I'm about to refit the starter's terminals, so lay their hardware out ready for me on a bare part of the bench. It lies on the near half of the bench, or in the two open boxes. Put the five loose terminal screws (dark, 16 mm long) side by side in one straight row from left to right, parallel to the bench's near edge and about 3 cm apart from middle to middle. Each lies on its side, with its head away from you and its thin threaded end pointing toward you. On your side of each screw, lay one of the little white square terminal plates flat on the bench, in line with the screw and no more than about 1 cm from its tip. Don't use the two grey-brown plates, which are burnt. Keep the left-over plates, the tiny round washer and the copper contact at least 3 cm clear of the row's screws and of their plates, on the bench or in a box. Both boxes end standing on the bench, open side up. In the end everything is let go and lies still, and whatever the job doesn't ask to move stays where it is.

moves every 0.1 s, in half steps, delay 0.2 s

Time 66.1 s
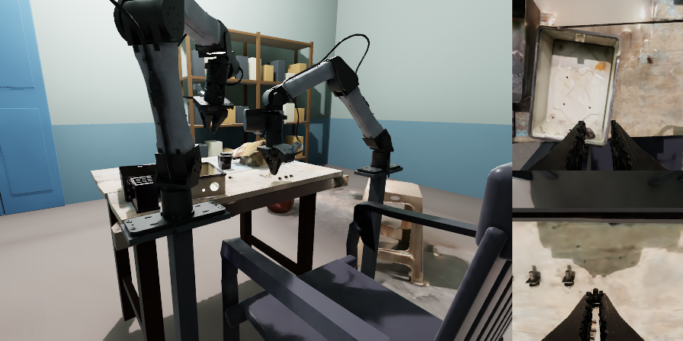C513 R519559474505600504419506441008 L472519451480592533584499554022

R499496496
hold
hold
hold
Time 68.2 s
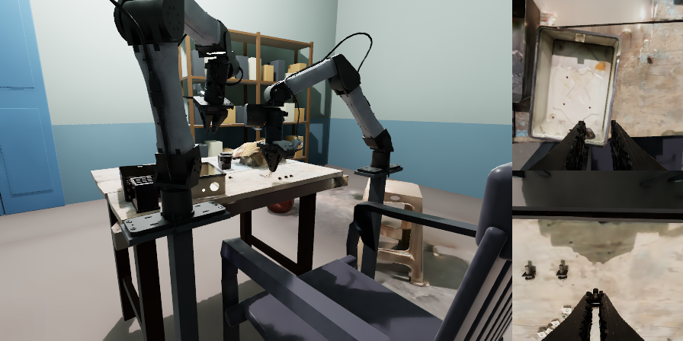C513 R518558473502600502420503440008 L472519451480592533584499554022

R505552503
R504548501
R504544501
R505542503
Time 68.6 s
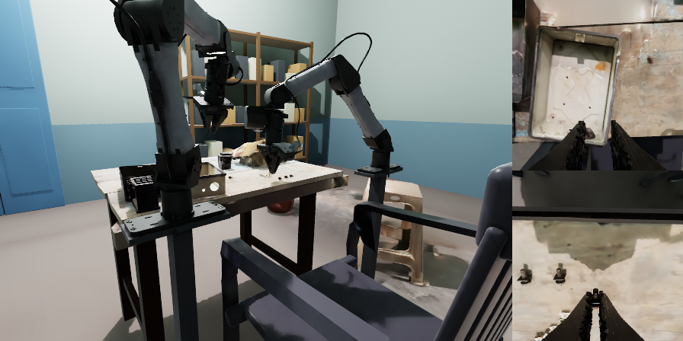C513 R518560473502600502420503440008 L472519451480592533584499554022

R505542503
R505538503
R503526501
R500510500
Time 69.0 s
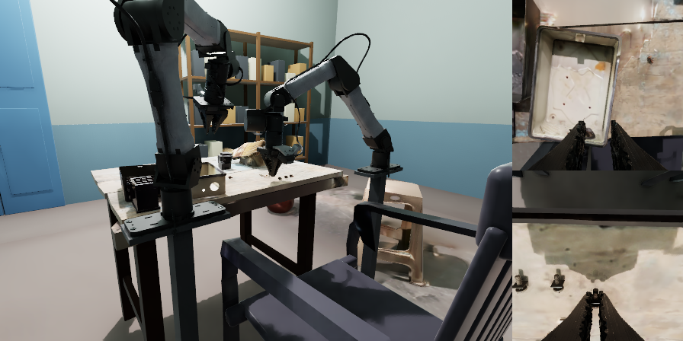C513 R518563473503600503420504440008 L472519451480592533584499554022

hold
hold
hold
hold
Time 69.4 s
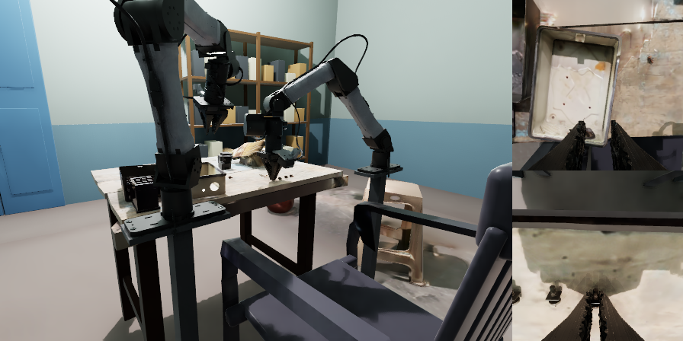C513 R518565473503600503420504440008 L472519451480592533584499554022

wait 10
R503496501500500500514
R503494501500500500512
R503482501500500500510
R500468500
R500442500
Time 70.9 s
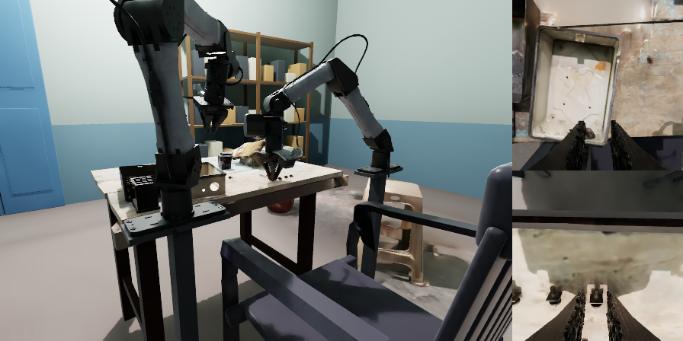C513 R518566473504600503420505440019 L472519451480592533584499554022

R498416501
R494414521499516504500
R494424542499530504500
R499444563501544502500
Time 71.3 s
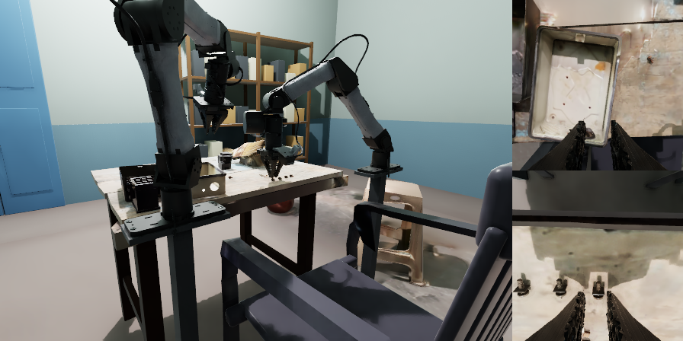C513 R518561473504600503420505440019 L472519451480592533584499554022

R495458577501552502500
R493466578499556504500
R493468571499554504500
R499468549499540504500
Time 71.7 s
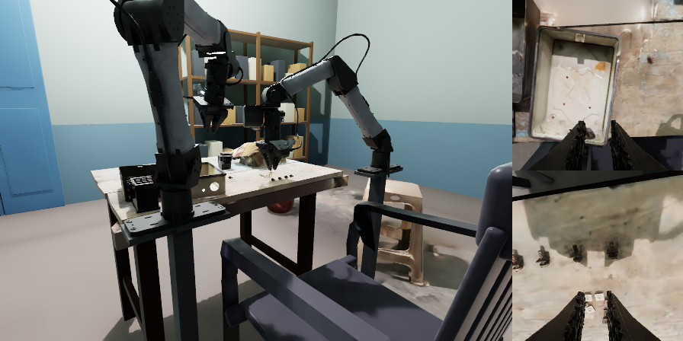C513 R518558482506600502410506457019 L472519451480592533584499554022

R501474542501536504500
R501478537501534504500
R502478539501532504500
R499478538501528504500
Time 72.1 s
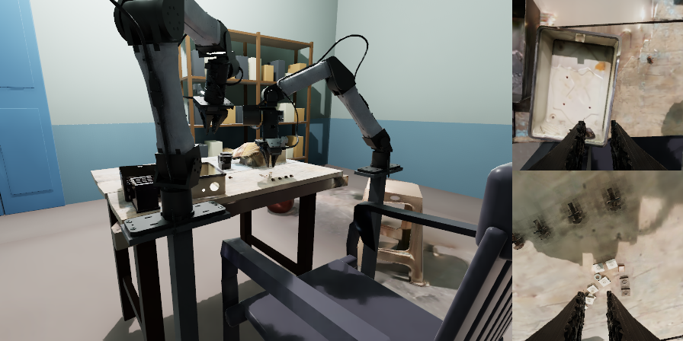C513 R517558490506600501403506476019 L472519451480592533584499554022

R496482528502522506500
R497488518502516506500
R496492514500512506500
R492494515501510508500
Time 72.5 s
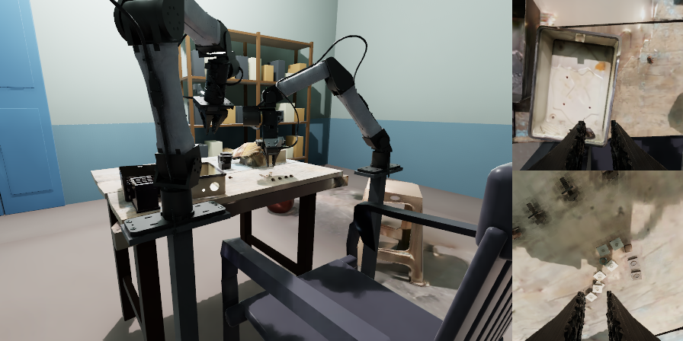C513 R518559494507600501401507488019 L472519451480592533584499554022

R486494515501510510500
R484494516501510510500
R483490512502508512500
R482488510501506510500
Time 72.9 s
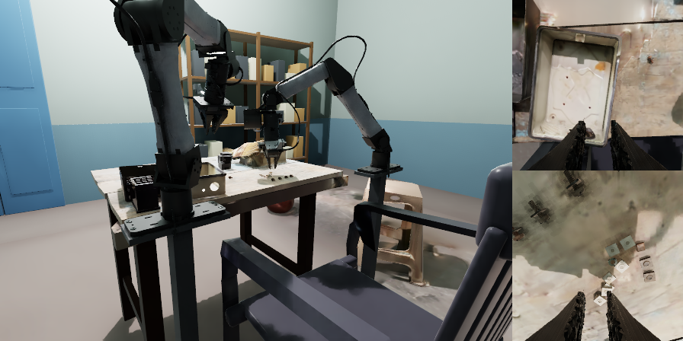C513 R520561496509600501401509491019 L472519451480592533584499554022

R484486509501506510500
R482484508501504510500
R482484508501504510500
R484484509501504510500
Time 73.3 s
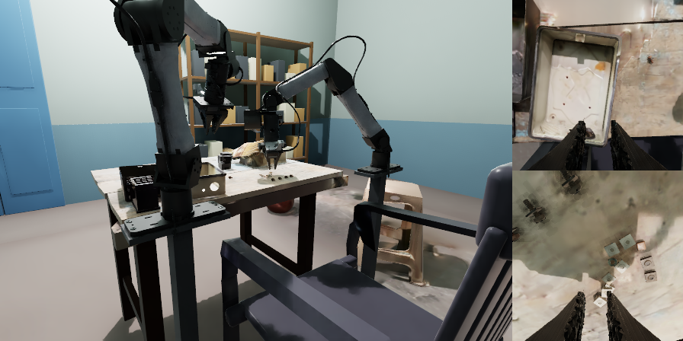C513 R520561496509600501401509493019 L472519451480592533584499554022

R485484507501504510500
R489484506501502508500
R492486502
R498492501
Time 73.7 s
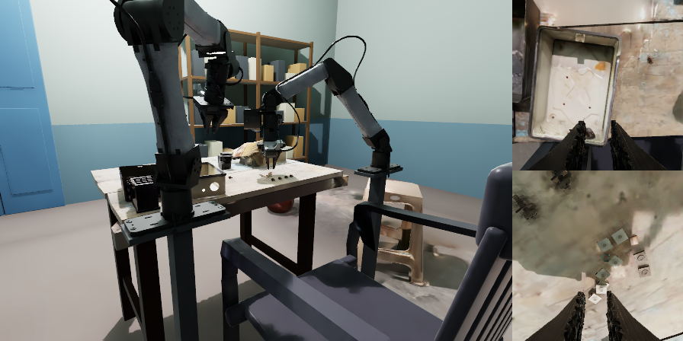C513 R518560497505600500400505495019 L472519451480592533584499554022

hold
hold
hold
R501508502
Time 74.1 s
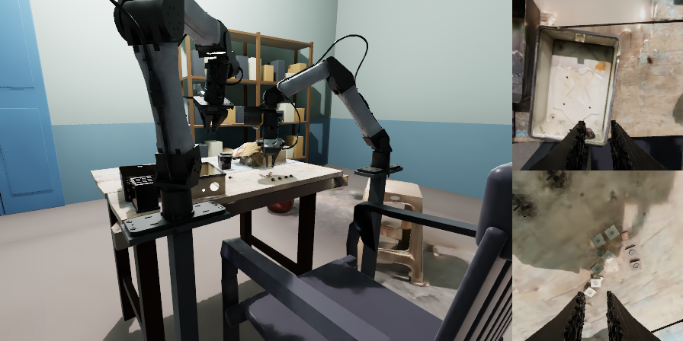C513 R517559497504600500400504495019 L472519451480592533584499554022

R501514502502498499500
R501518502
R500522500
R498522501
R498522501
R498522501
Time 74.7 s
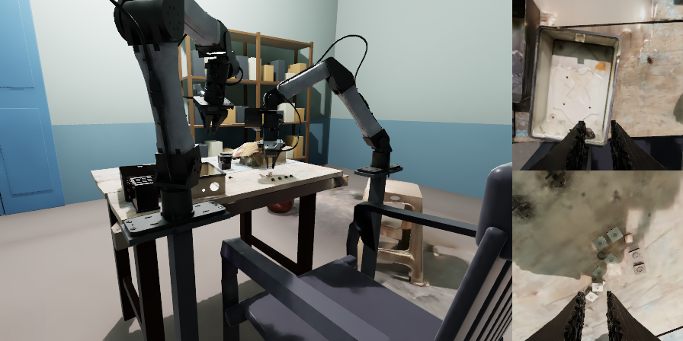C513 R517561497504600500400504495019 L472519451480592533584499554022

R500524500
R500524500
R502526499
R502524499
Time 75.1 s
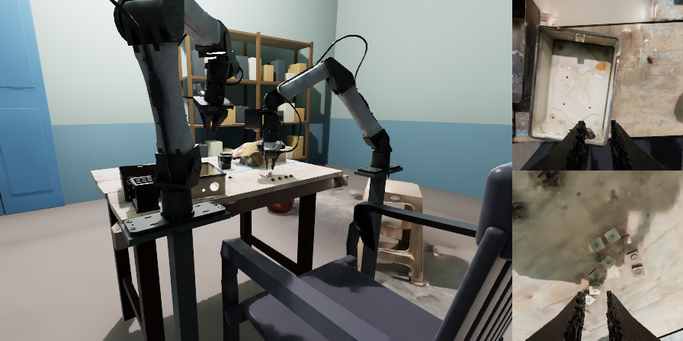C513 R517562497503600500400503495019 L472519451480592533584499554022

R504524499
R504522501501496496500
R504522501501496496500
R504520501501496496500
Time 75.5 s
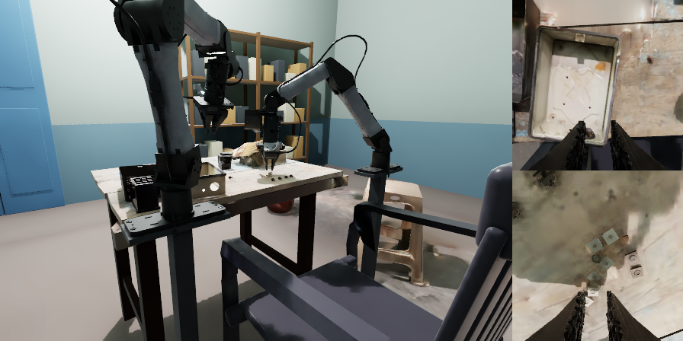C513 R517563497502600500400502495019 L472519451480592533584499554022

R504518499501496496500
R504518499501498496500
R504518501501498496500
R504518501501498496500
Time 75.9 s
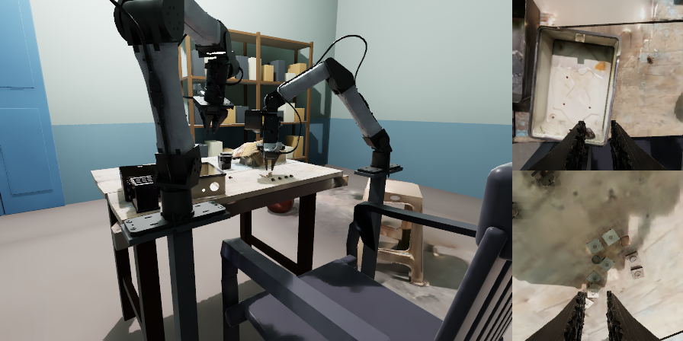C513 R516563497502600500400502495019 L472519451480592533584499554022

R506516500501498496500
R504510501
hold
hold
hold
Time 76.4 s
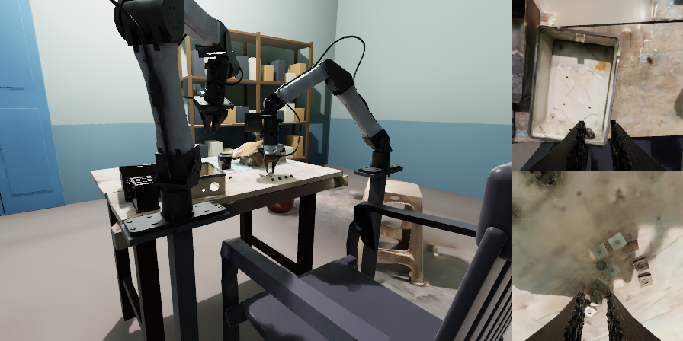C513 R517565497504600500400504494019 L472519451480592533584499554022

R500498500500500500480
R500498500500500500480
R500498500500500500493
R500500500500500500493
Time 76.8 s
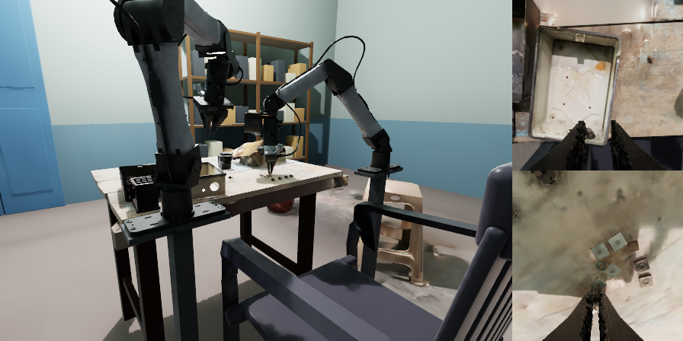C513 R517565497504600500400504494007 L472519451480592533584499554022

hold
hold
hold
hold
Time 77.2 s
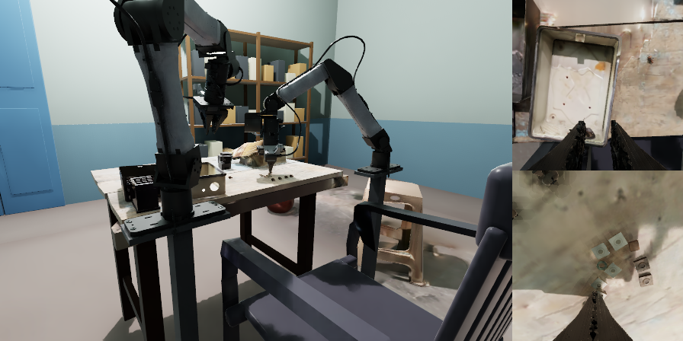C513 R517565497504600501400504494000 L472519451480592533584499554022

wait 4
R500488500500500500520
R499478498500500500520
R499464498500500500515
R499452498
R501452497
R504460499
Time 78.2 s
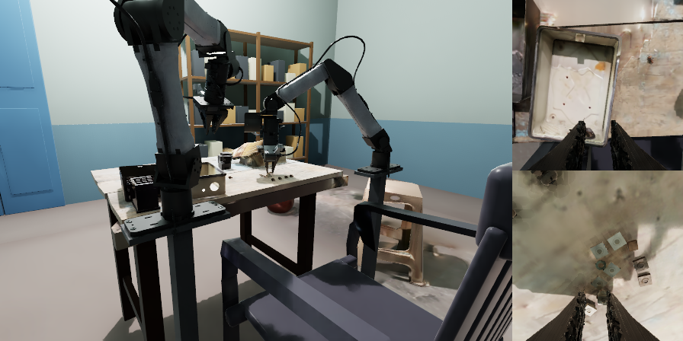C513 R517565497503600501400503494019 L472519451480592533584499554022

R508466499
R508468499
R506468498
R504468499
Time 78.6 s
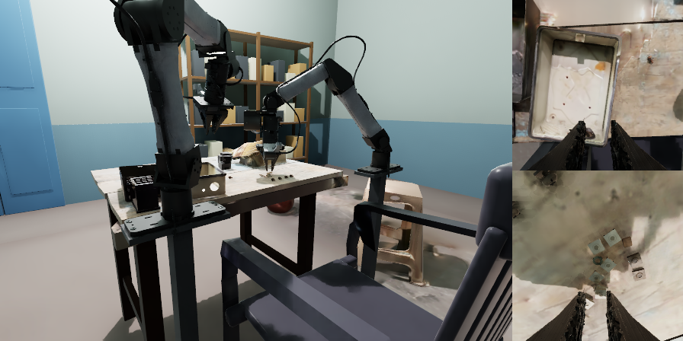C513 R517563497504600500400504494019 L472519451480592533584499554022

R502468499
R500472500
R500478500
R499484498
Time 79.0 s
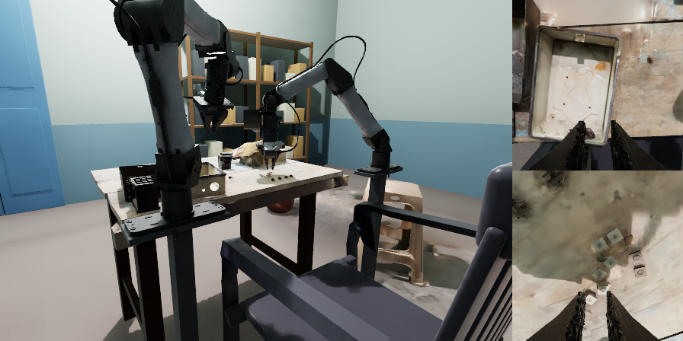C513 R517562497505600500400505494019 L472519451480592533584499554022

R497490499
R496496501
hold
hold
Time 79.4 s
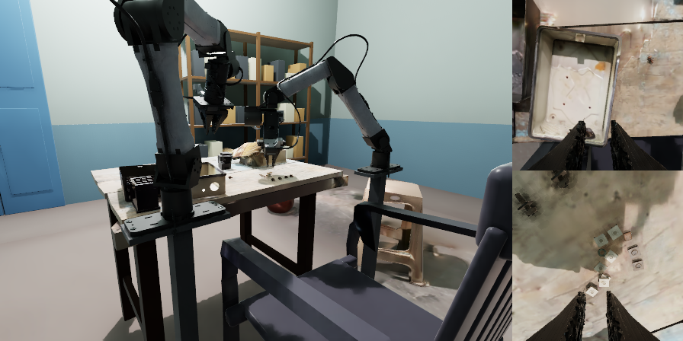C513 R518559497504600500400504494019 L472519451480592533584499554022

hold
R494508500500498500500
R490516503502496499500
R489522504
R490532503
R494534502
R494540502
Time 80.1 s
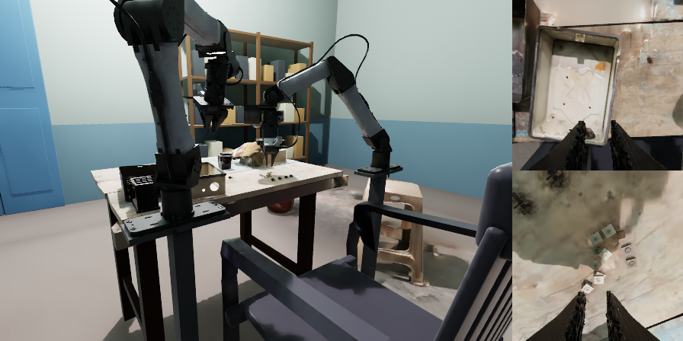C513 R516558497503600500400503493019 L472519451480592533584499554022

R494544502
R494548502
R494552502
R494556502
R496558501
R499556503
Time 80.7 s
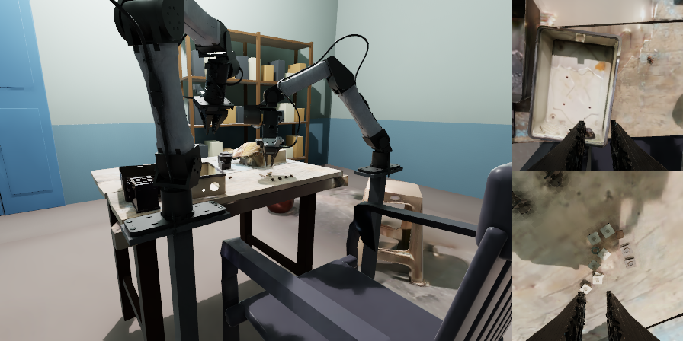C513 R516559497502600501400502493019 L472519451480592533584499554022

R501552502
R503552501500498494500
R503552503500498494500
R504552501500498494500
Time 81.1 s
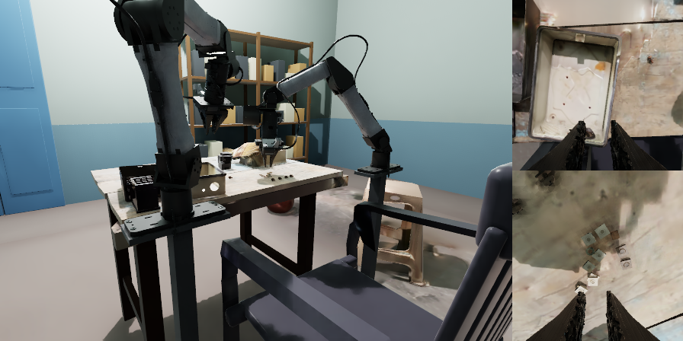C513 R515559497501600501400501492019 L472519451480592533584499554022

R505544503500498494500
R505528503
R499508503
hold
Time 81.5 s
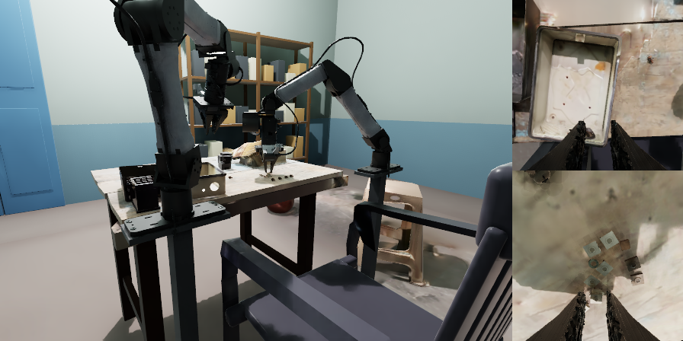C513 R516565497504600501400504491019 L472519451480592533584499554022

hold
hold
hold
hold
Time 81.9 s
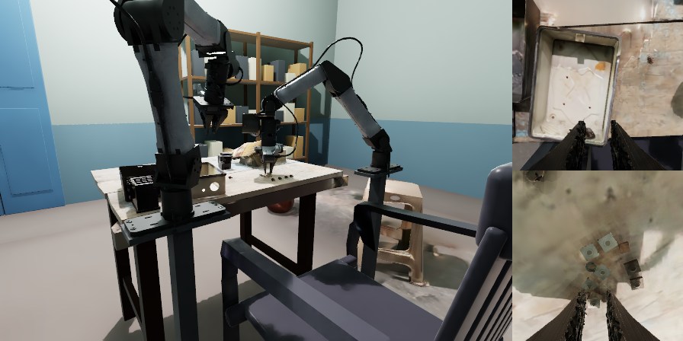C513 R515566497504600501400504491019 L472519451480592533584499554022

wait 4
R502498499500502500481
R502498499500502500481
R502498499500502500492
R502500499500502500493
R502500499500500500493
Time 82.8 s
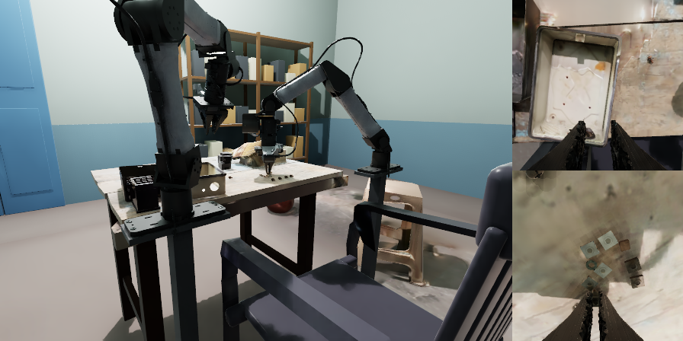C513 R515566497504600501400504491008 L472519451480592533584499554022

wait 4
R502484499
R502470499
R501444497
R503420497
R522414483500486500493
R538414469499470504493
R560432456499456503493
R575456447500446500493
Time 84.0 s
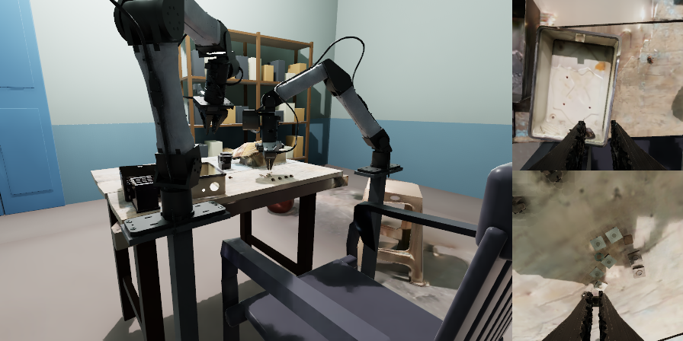C513 R517561497505600501401505490008 L472519451480592533584499554022

R576474442500442500493
R567482445501444502493
R532478461498458507493
R516478465497462511493
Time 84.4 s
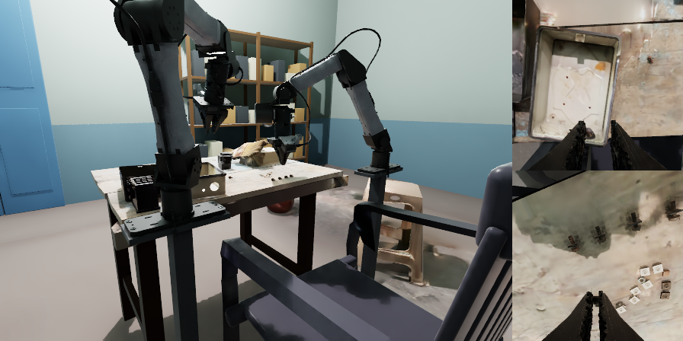C513 R533556490509600503407509464008 L472519451480592533584499554022

R513480469497464511493
R521484468497466511493
R513480467497468511493
R500488475497478511493
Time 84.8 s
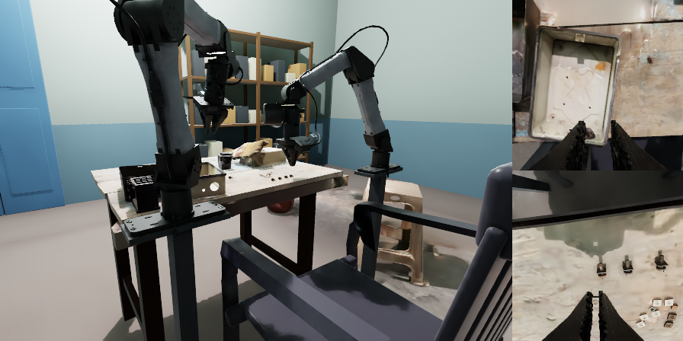C513 R538556487509600503413509452008 L472519451480592533584499554022

R490494482497484511493
R489500487497488509493
R489502487497490509493
R487500485497490509493
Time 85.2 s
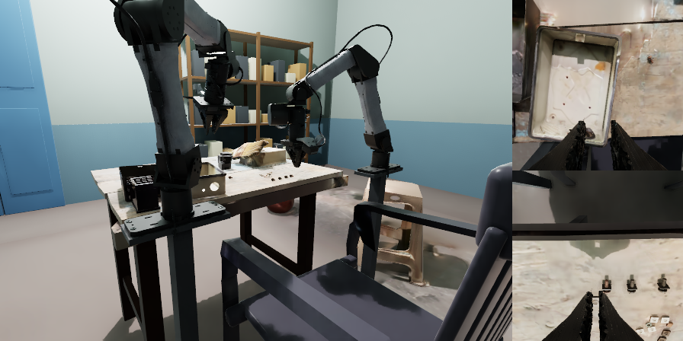C513 R541557484508600504418508444008 L472519451480592533584499554022

R486502483497490509493
R486498483497492509493
R487496485499492509493
R487492485498494507493
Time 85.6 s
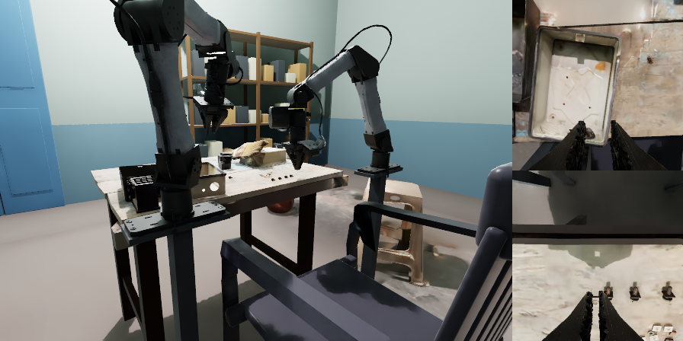C513 R541559484507600504419508442008 L472519451480592533584499554022

R486488488498494507493
R488488487498494507493
R488488487498494507493
R488488489498496507493
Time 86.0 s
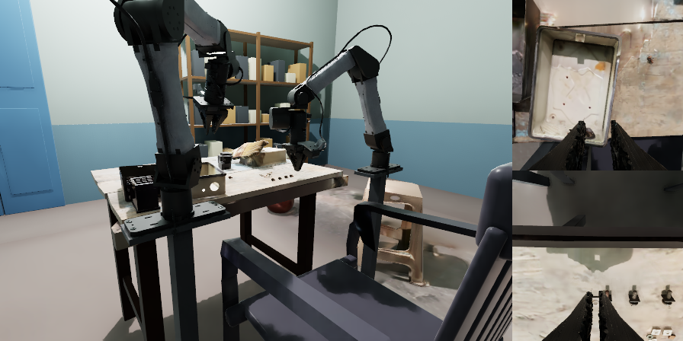C513 R541560484506600504419507442008 L472519451480592533584499554022

R489488493497496505493
R491488497
R491490497
R491490497
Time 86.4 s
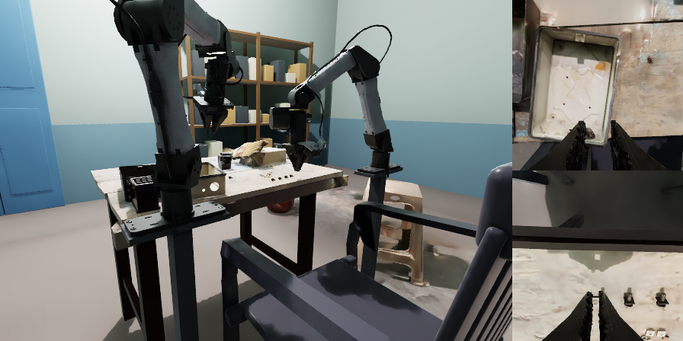C513 R541560483505600504420506440008 L472519451480592533584499554022

R491492499
R493494498
R496496499
hold
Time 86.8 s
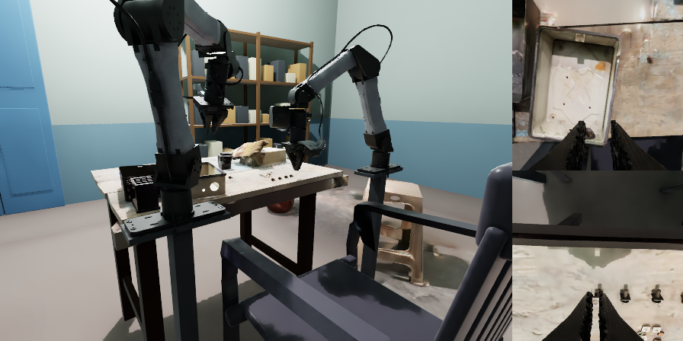C513 R540559483504600503421505439008 L472519451480592533584499554022

hold
hold
hold
hold
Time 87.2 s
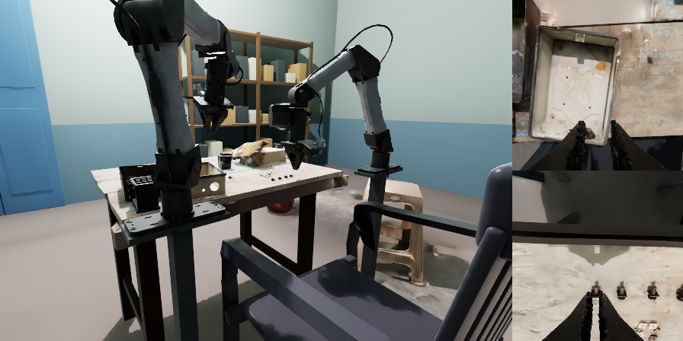C513 R539558482503600503421504439008 L472519451480592533584499554022

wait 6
R503510501
R501516502
R499524504500502500493
R499532504
R502532506
R509538508
R513544508502502493493
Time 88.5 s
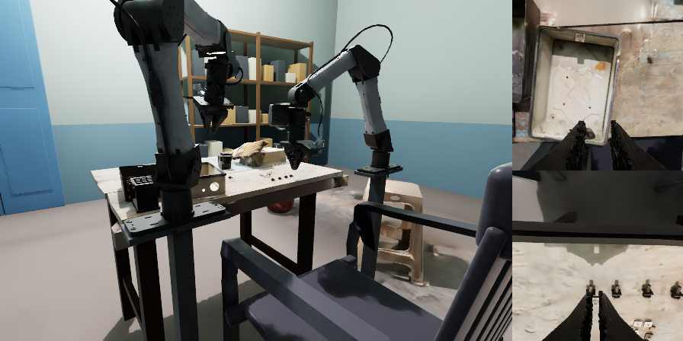C513 R538558482501600502421502439008 L472519451480592533584499554022

R516546510502502493493
R514548510502502493493
R516552510503502491493
R516550510503502491493
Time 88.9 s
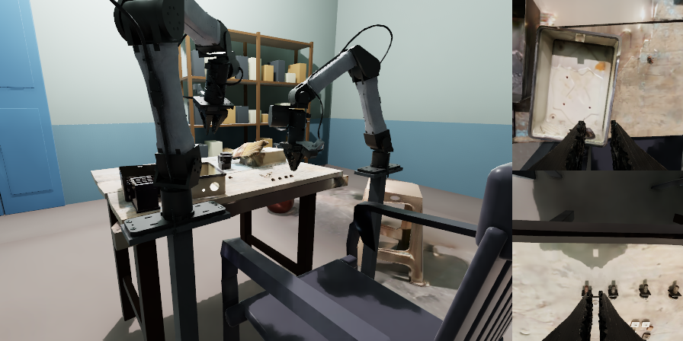C513 R537559482499600502421500439008 L472519451480592533584499554022

R516548510503502491493
R518542511503502491493
R518538511503502491493
R518538511503502491493
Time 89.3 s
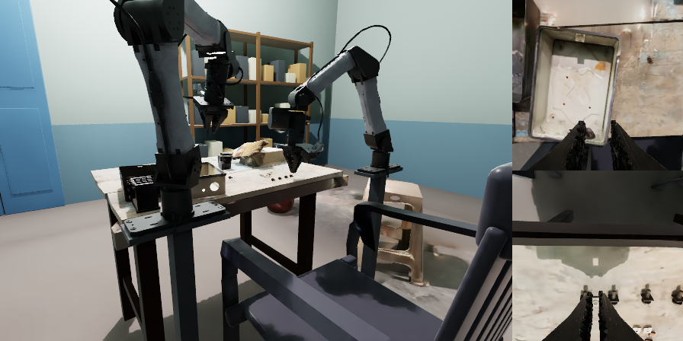C513 R536561482499600502421500439008 L472519451480592533584499554022

R518538511503502491493
R516532510503502491493
R508518506
R501506504
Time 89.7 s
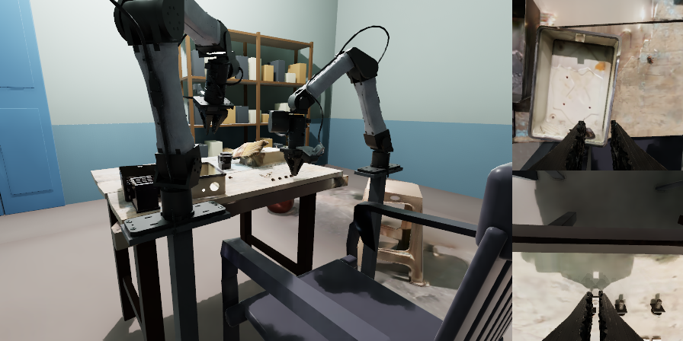C513 R539565483503600503421504439008 L472519451480592533584499554022

hold
hold
hold
R503498501500502500514
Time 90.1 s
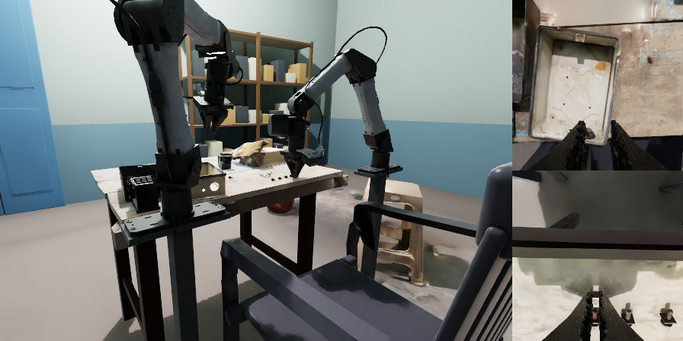C513 R539566483503600503420504440008 L472519451480592533584499554022

R503496501500500500512
R501484502500500500510
R500472500
R500446500
R500422500
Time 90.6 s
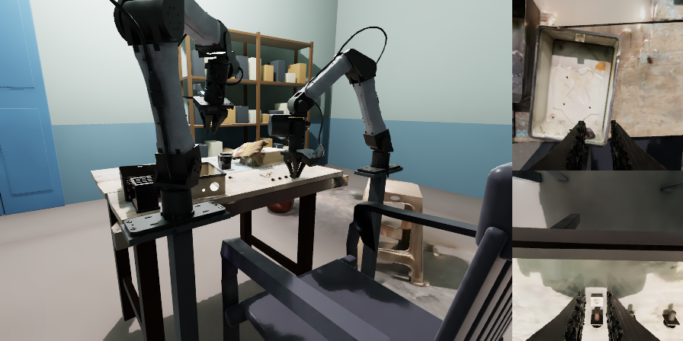C513 R539566483503600503420504440019 L472519451480592533584499554022

R489414506501514502500
R481416512499528504500
R479438521501542502500
R483456526499550498500
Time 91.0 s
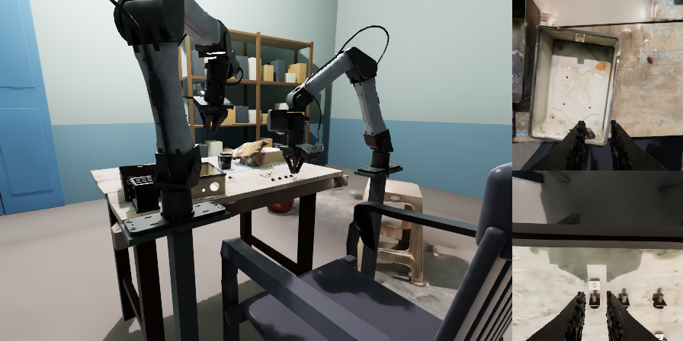C513 R537560483503600502418504442019 L472519451480592533584499554022

R481466525501554497500
R478476524501556497500
R480486523501556496500
R481490525500558494500
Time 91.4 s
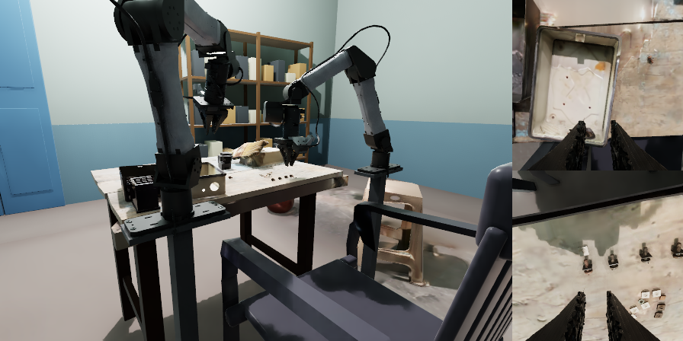C513 R533556487502600501408502460019 L472519451480592533584499554022

R479488526501558496500
R476486522501558496500
R476484522501558496500
R476486522501558496500
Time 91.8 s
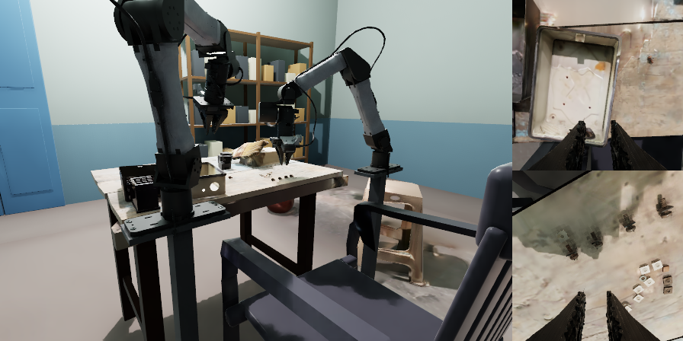C513 R529556491503600500401503485019 L472519451480592533584499554022

R476486524501558496500
R478488524501558496500
R478488524501558496500
R478488524501558496500
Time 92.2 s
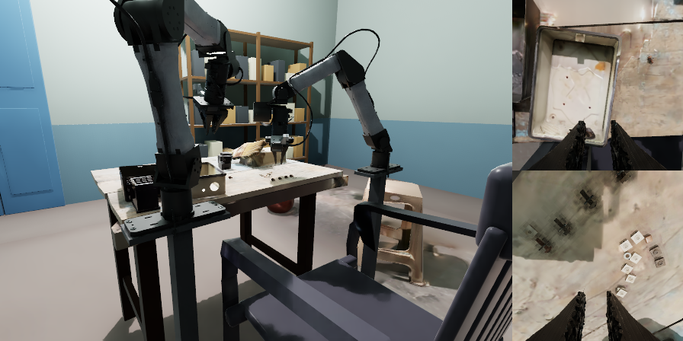C513 R524556494503600499401503511019 L472519451480592533584499554022

R478492524501558496500
R479494521501554497500
R486496517501544497500
R493500511501532497500
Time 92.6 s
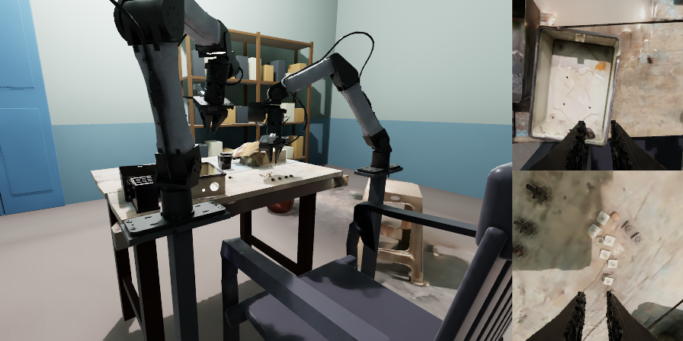C513 R520556498503600498408503540019 L472519451480592533584499554022

R495502506501522497500
R495504504501516497500
R493506504502512499500
R491508505502512499500
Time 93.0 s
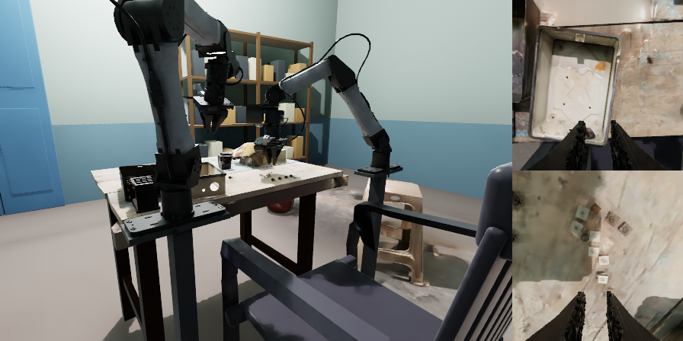C513 R519558499504600498413504549019 L472519451480592533584499554022

R489506506503510501500
R489504504503510501500
R489500504501508504500
R487496504501506504500
